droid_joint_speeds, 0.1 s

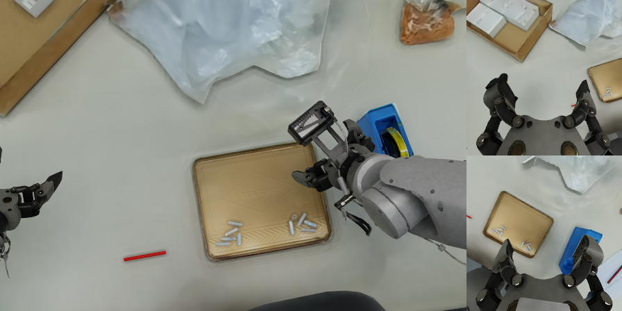R joints -119 57 113 -126 43 21 7, 426 -148 178, 51 27 -82, 50 -86 3, 121. L joints 81 -52 -111 -125 37 -5 -75, 457 340 262, 78 -22 -59, -28 -96 -1, 121. Camera 192 43 1201, 24 -4 -97, -16 -99 0

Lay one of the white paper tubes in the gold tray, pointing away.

[-0.49, 0.64, 0.13, -0.01, 0.49, 0.13, -0.47, 0.00, 0.00, 0.00, 0.00, 0.00, 0.00, 0.00, 0.00, 0.00]
